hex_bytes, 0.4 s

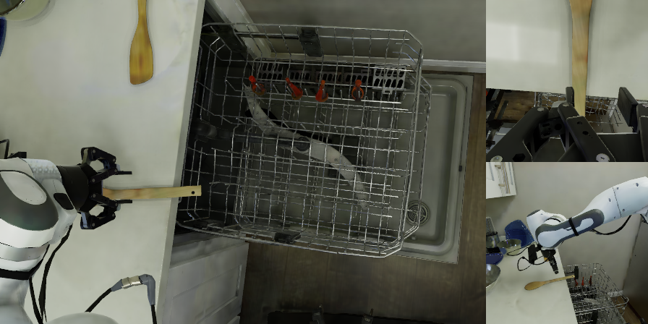R -429 779 33, 27 96 3, -1 -3 100, 48. Camera 856, -25 96 9, 97 25 0

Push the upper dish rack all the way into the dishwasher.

8057FC80280480580C732
